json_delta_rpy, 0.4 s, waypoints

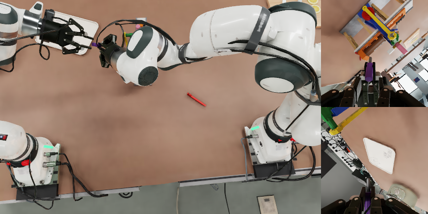R 360 175 275, 69 52 -50, -71 40 -58, 13. L 356 211 309, -8 -86 -50, 70 -41 58, 34. Camera -210 -24 1088, 33 -2 -94, -9 -100 -1

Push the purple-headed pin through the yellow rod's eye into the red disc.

{"right": {"position": {"x": 0.2, "y": -0.1, "z": 0.0}, "rotation": {"roll": -0.1, "pitch": 0.0, "yaw": 0.1}, "grip": 0.00}, "left": {"position": {"x": 1.3, "y": -10.9, "z": -14.4}, "rotation": {"roll": 0.6, "pitch": -0.2, "yaw": 0.7}}}
